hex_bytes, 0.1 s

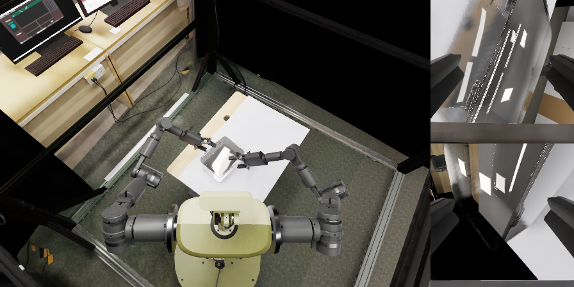R 122 1276 529, -76 64 13, 60 76 -24, 78. L -8 1274 621, 78 61 -12, 61 -79 -9, 78. Camera 1387, 1 89 46, 100 -1 0

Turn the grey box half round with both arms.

7FE8167FC7E47CF7BA0007FF7F7806800800800000
